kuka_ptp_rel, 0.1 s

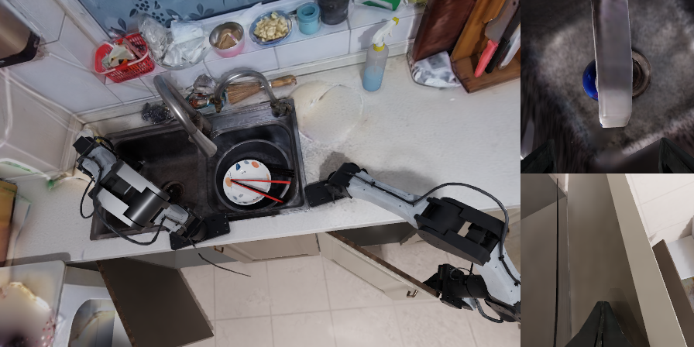R joints -146 154 107 -71 19 -15, -326 -384 -109, 20 52 -83, -82 55 15, 0. L joints 37 77 52 -49 -3 -13, 211 400 94, 17 20 -96, 77 -64 1, 65. Camera -302 -101 928, 42 9 -90, -24 -95 -21

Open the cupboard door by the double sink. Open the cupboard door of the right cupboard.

R: PTP_REL {A1 0.02, A2 -0.03, A3 -0.05, A4 0.06, A5 0.04, A6 -0.06}
L: PTP_REL {A1 -0.58, A2 -0.03, A3 -0.30, A4 0.19, A5 -0.20, A6 -0.19}
L: GRIP(65.9)
